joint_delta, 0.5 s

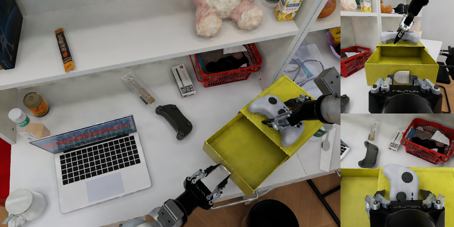R joints 94 36 -151 118 109 -24 -2, 464 -291 229, 44 25 -86, 49 -87 0, 84. L joints 34 -38 48 -129 -45 12 -15, 340 -109 193, 46 -84 -30, -88 -48 0, 37. Camera 175 73 922, 45 -10 -89, -21 -98 0

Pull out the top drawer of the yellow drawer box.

R495502499499501498500502 L507525502488503488505463
